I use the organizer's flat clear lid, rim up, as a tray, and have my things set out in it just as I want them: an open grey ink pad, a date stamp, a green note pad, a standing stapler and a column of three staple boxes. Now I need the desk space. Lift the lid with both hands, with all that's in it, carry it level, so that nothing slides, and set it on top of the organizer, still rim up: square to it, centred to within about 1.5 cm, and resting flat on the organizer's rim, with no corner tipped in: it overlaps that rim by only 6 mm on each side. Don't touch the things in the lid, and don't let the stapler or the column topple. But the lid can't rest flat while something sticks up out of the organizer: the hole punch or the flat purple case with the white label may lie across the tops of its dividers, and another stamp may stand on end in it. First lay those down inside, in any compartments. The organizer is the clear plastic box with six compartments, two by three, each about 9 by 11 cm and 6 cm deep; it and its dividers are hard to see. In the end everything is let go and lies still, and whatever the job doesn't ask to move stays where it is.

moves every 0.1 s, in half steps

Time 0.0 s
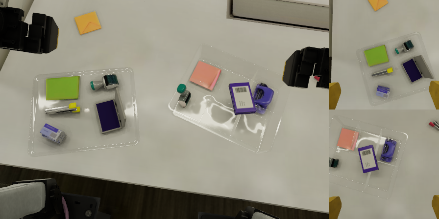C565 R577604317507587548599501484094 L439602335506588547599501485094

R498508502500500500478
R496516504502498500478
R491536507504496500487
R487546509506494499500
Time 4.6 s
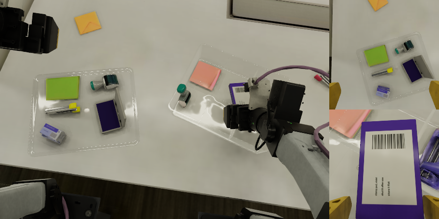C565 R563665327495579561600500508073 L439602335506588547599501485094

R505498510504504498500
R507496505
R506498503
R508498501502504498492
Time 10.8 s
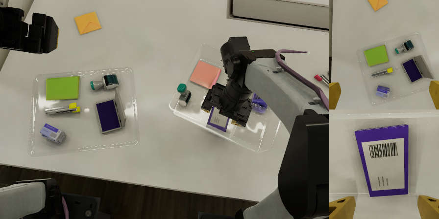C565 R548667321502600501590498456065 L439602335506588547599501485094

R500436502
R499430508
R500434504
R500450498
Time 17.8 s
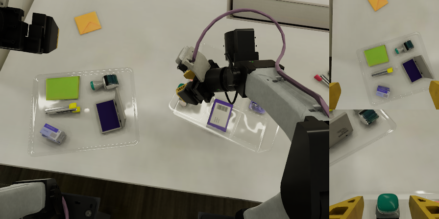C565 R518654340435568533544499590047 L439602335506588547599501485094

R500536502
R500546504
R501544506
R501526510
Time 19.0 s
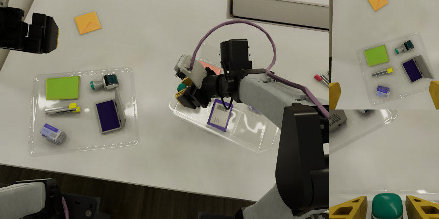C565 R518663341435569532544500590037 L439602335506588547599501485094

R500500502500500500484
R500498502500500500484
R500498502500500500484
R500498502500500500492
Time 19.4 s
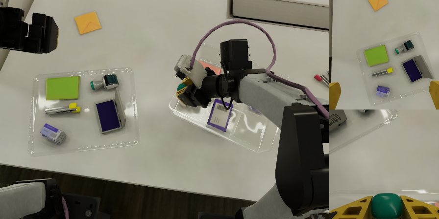C565 R518663341435569532544500590026 L439602335506588547599501485094

R500498502500500500492
R500486502500500500492
R500474502
R500448502
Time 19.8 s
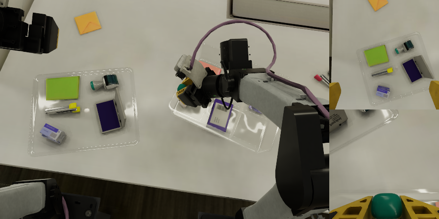C565 R518663340435569531544501590026 L439602335506588547599501485094

R500424504
R500408504
R502400500
R502424496
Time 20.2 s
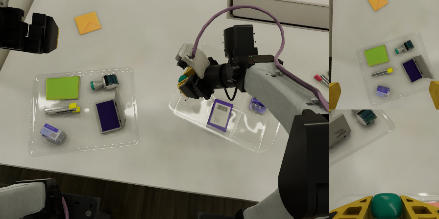C565 R518653342435569532544501590026 L439602335506588547599501485094

R501452492
R501474490
R499478492
R500476496
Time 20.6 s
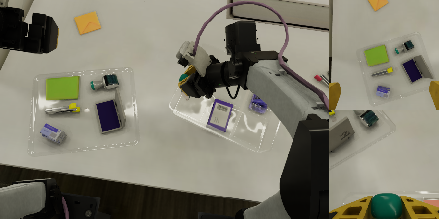C565 R518651341435570530544503590026 L439602335506588547599501485094

R500476500506498499490
R498478502506498499490
R498488504
R498496502
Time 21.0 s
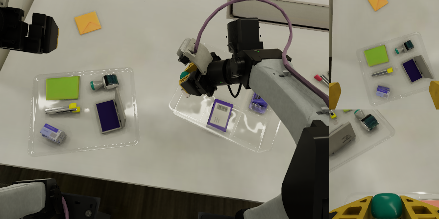C565 R518648341435569532544500590026 L439602335506588547599501485094

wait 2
R500502500498504498490
R502502500496508498490
R504504502490520497490
R508504501485530493490
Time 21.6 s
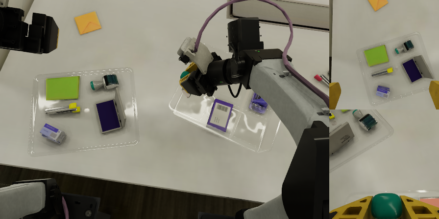C565 R519648341436570533548502588026 L439602335506588547599501485094

R510506501479540492490
R510510499475546490490
R514514499471550491490
R518518500469552489490
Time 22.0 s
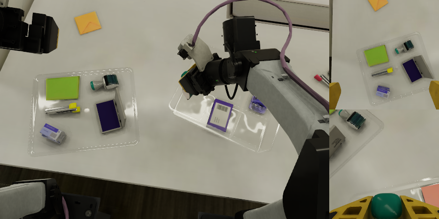C565 R520648341446576536563508577026 L439602335506588547599501485094

R520516500471554489490
R520510502473554489490
R520510502473554489490
R520510502471556487490
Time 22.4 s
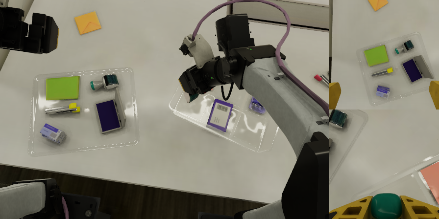C565 R522649341458583537580514559026 L439602335506588547599501485094

R520512504471556487490
R522518500469556487490
R524530498467554487490
R526536496464554485490
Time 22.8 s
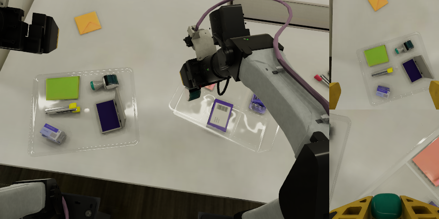C565 R524648342470588536592516536026 L439602335506588547599501485094

R524536494464554485490
R522534494466554485490
R523532492466554485490
R523532492466554485490
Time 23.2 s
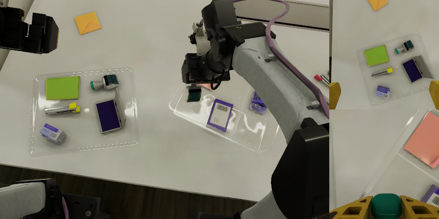C565 R526649342481594529598516512026 L439602335506588547599501485094

R525532492466554485490
R523532490464554483490
R523532488464554483490
R523532486464554483490
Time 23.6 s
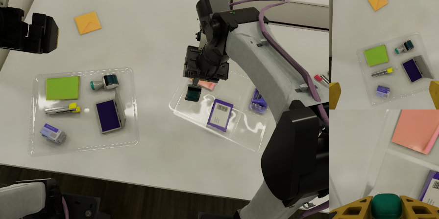C565 R528650343490597520598513486026 L439602335506588547599501485094

R524536482464552483490
R524538480466550481490
R522552482470540483490
R520564482474534484490
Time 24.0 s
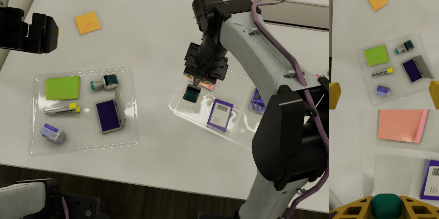C565 R530653342496599510593507465026 L439602335506588547599501485094

R517578484479522486490
R515588487485516487490
R515590487487510487490
R513588489491508489490
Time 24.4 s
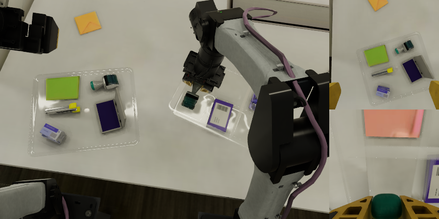C565 R530661341498600504591504458026 L439602335506588547599501485094

R512572495493504491490
R512560497495504490490
R512546497495502490490
R511540493493502491490
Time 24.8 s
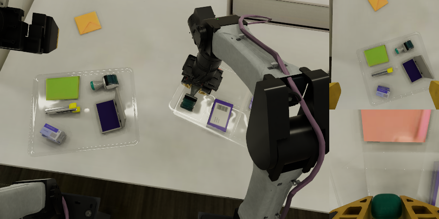C565 R530665342498600506590505458026 L439602335506588547599501485094

R513538489491502489514
R515536487491502489510
R515536485489502489507
R515536485489502489500
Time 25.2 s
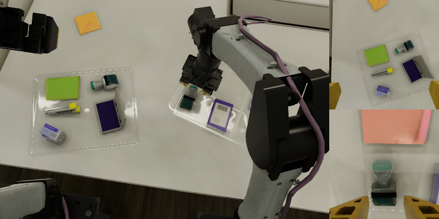C565 R531666342499600505590504457036 L439602335506588547599501485094

R513534485491502491500
R509522487493502493500
R504508496
R500486502
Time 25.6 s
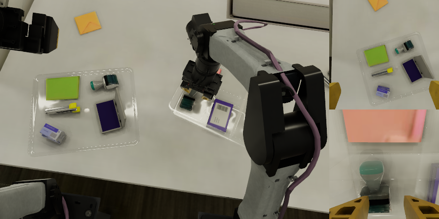C565 R532670340502600502590499457036 L439602335506588547599501485094

R500472500
R500446500
R498424502
R498420502
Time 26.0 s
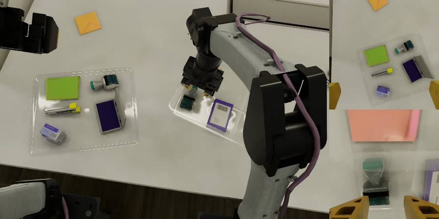C565 R532665341503600501590498456036 L439602335506588547599501485094

R498426496
R499446490
R499458490
R499466494
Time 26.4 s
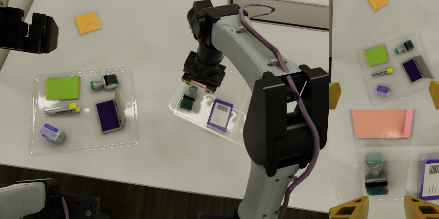C565 R532661340504600499590496456036 L439602335506588547599501485094

R498468498
R496468502506500503500
R496468504506500503500
R496474504506500503500
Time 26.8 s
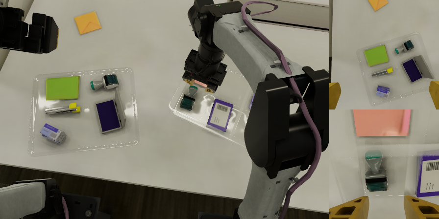C565 R532658340503600501590497456036 L439602335506588547599501485094

R498486502
hold
R498506498
R498506498
R498506498
R498506498
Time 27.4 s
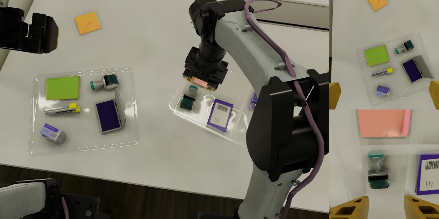C565 R532656341503600502590499456036 L439602335506588547599501485094

R498506498
R500506498
R500506498
R500506498
R500506500
R496504500 L498508498498500500460
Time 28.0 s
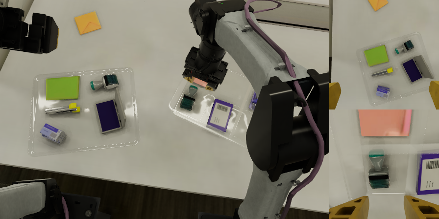C565 R532656341502600502590499456036 L439602335506588547599501485086

R490502501500498500500 L496514496498498500460
R478498502500494500500 L489532493494496501460
R468496505500492500500 L485544489492496501469
R457494508500488500492 L477552486492494501478
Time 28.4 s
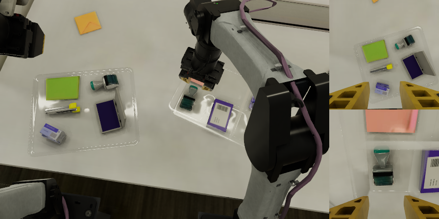C565 R529655340502600503591499459034 L439609334506591542599499486028

R453496512498486498492 L470556485494492501493
R451508511498484498492 L471558487494492503500
R452516507496480498500 L471558489494494503500
R454518504496480498500 L471558491494494503500
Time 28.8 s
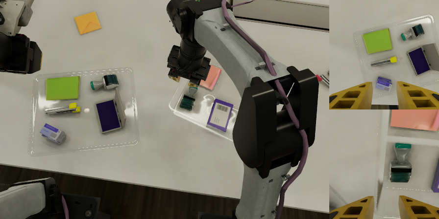C565 R520655341502600503594500467025 L434620330505593535600498491025

R453516510498476498500 L469558489494494503500
R451516513498476498500 L471560487494494503500
R451518511498474498500 L471558487494494503500
R453518509498474498500 L471558489492494503500
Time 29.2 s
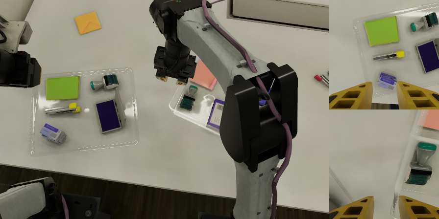C565 R512657343501600503597500478025 L430631327504596529600497495025

R453518509498474498500 L469560489492494503500
R453518510498474498500 L469562489492494505500
R451518511498474498500 L467566487490494505500
R453520509498474498500 L467566487490494503500
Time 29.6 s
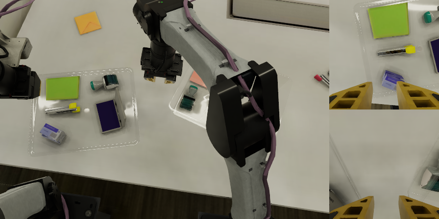C565 R504659344501600504599500490025 L427641325502597524600498499025

R452520507498474498500 L467568489488494503500
R452520507498474498500 L467572487486494503500
R453522509498474498500 L469572487486494503500
R457528508498478496500 L466570485488494503500
